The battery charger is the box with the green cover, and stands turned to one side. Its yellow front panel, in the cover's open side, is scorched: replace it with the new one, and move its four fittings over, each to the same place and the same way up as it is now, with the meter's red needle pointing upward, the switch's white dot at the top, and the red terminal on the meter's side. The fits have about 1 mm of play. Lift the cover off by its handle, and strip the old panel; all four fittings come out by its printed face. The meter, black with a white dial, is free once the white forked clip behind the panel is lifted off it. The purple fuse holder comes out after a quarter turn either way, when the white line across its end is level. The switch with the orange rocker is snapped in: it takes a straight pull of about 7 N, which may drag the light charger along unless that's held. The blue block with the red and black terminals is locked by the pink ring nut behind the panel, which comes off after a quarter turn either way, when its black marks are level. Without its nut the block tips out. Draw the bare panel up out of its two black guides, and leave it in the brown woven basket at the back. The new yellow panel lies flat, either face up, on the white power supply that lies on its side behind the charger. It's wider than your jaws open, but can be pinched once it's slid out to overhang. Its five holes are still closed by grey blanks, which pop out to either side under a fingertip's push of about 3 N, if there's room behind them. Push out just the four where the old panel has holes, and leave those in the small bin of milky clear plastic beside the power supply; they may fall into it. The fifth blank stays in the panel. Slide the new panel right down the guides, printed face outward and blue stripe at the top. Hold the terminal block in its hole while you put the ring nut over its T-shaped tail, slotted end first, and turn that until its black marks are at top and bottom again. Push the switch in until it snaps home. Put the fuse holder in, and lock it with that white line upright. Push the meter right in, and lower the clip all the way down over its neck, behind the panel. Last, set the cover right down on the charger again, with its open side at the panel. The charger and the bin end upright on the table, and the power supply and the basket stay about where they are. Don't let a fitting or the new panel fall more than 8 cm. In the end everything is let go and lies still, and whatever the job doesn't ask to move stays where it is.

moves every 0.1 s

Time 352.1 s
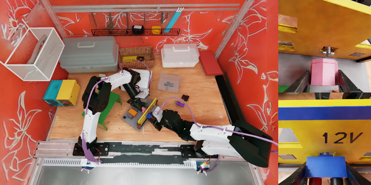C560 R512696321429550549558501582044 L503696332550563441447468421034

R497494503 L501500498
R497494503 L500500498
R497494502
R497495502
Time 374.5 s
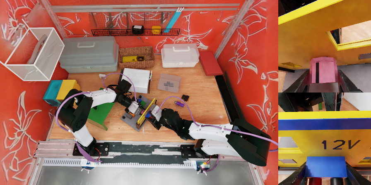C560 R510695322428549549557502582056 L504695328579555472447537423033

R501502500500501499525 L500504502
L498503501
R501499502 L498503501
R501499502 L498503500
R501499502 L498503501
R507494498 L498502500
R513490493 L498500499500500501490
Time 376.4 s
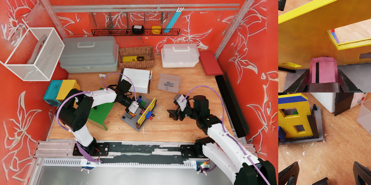C560 R545687333434554552565505576069 L504695329579554472447537424033

R542484527505482501500
R546483530506482502500
R550482533507481502500
R550481534508481502500
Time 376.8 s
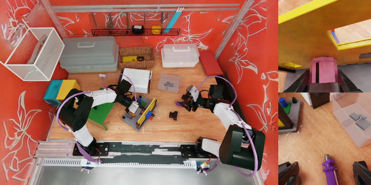C560 R565688346432557547561507579069 L504695329579554472447537424033

R546492529508483502500
R542503523508485503500
R522515509507488504500
R507519502506490504500
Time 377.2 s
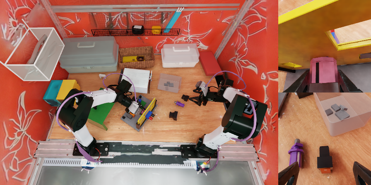C560 R579694354429557541553506584069 L504695329579555472447537424033

R496507499507492504500
R494497500506495504500
R494493500505496505500
R494492499504497505500
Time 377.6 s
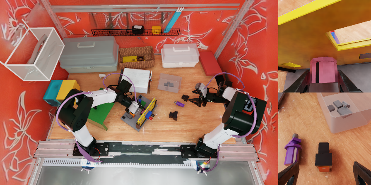C560 R580696354428557540550503586069 L504695329579555473447537424033

R494493498503497505500
R494493498503498505500
R494493498503498505500
R494493498502498506500
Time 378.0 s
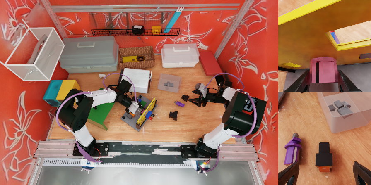C560 R579696354428557540550502587069 L504695329579555472447537424033

R494492499502498506500
R494491499503498506500
R494491499503498505500
R494491499503498505500
R494492499502498505500
R493494500506498509488
R491497501509498513488
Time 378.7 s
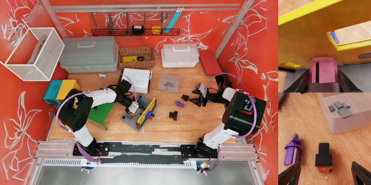C560 R579696354427555541550501587061 L504695328579555472447537424033

R491503502509499514492
R492508503508500513500
R493511505506500508500
R494514506504500504500
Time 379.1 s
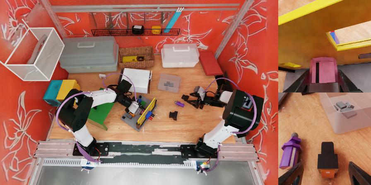C560 R577702354424549543550501587058 L504695328579555472447537424033

R493513506503499503500
R492513505502499503500
R493508504502499504500
R495502502501499504500
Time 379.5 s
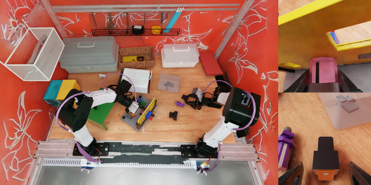C560 R576707355424548544550500587058 L504695328579555472447537424033

R498498502501500503500
R499496501501500503500
R499496500501500503500
R498496499500500504500
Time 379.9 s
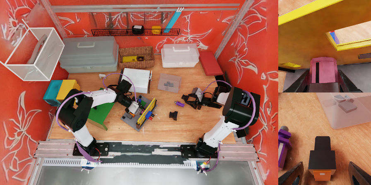C560 R577707356425548545550498586057 L504695328579555472447537424033

R496496498500499504500
R496496498499499504500
R496496498499499504500
R496496498499499504500
R496496498499499504500
R496496498499499504500
R496496498499499504500
R497496498500499504500
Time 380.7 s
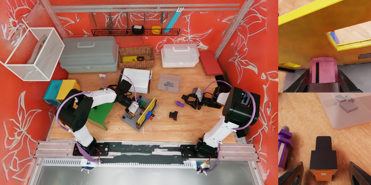C560 R576707355424548544550499586057 L504695328579555472447537424033

R497496499500499503500
R498497501
R499497501
R500497502
R500497502
R500497502
R500497502
R500497502
R500497502
R500497502
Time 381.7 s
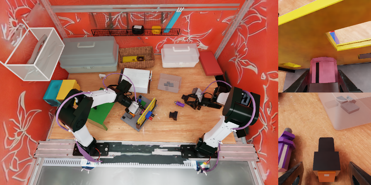C560 R576707355423547544550501587057 L504695328579555472447537424033

R500497503502500500460
R501498503502500500460
R501498502502500500460
R501498502501500500474
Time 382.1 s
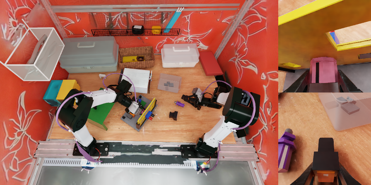C560 R576707355423546544550501587026 L504695328579555472447537424033

R501498502501500500474
R500498502501500500474
R502480505503500500490
R503462509505500500490
R502443508505500498490
R500427506505500496490
